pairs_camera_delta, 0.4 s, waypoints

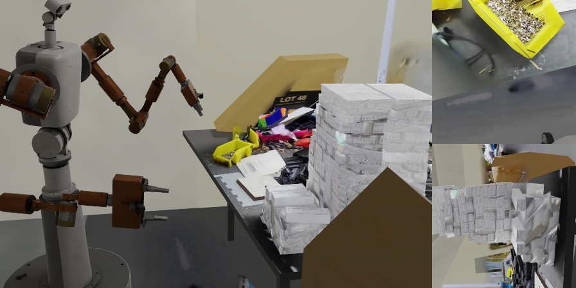R -156 182 1383, 100 8 1, -8 94 34, 84. L -76 -162 2260, 48 82 32, 3 35 -94, 84. Base. Camera 876, 0 -94 -34

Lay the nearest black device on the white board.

R: position x=+0 y=+0 z=+0 rotation rx=+0.1 ry=+0.0 rz=+0.0 | L: position x=+0 y=+0 z=+0 rotation rx=-0.1 ry=+0.0 rz=-0.1 | base forward=+20 left=-6 turn_left=-2.1
